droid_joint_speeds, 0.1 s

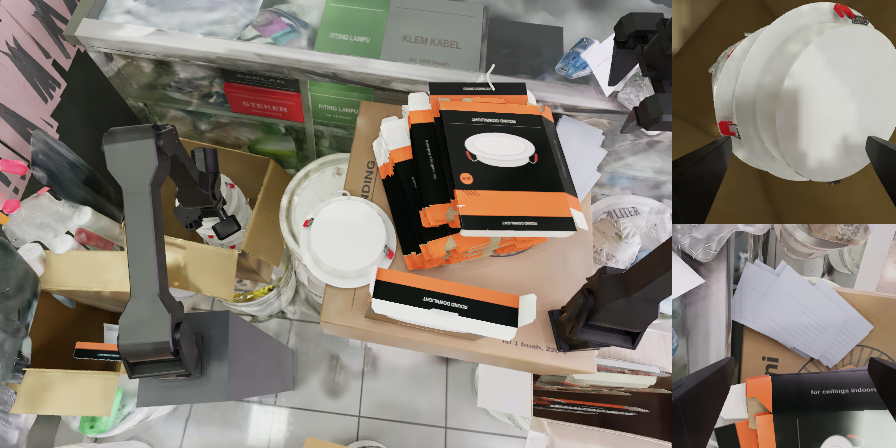R joints -15 103 95 -83 0 81, 315 -394 154, -2 0 -100, -99 11 2, 86. L joints 2 162 68 23 -13 -115, 393 361 -278, 31 23 -92, 81 44 38, 85. Camera -53 57 684, 36 -1 -93, -7 -100 -2

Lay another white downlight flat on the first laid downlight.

[0.00, 0.00, 0.00, 0.00, 0.00, 0.00, 0.00, 0.01, 0.16, 0.13, 0.05, -0.01, -0.08, 0.00]
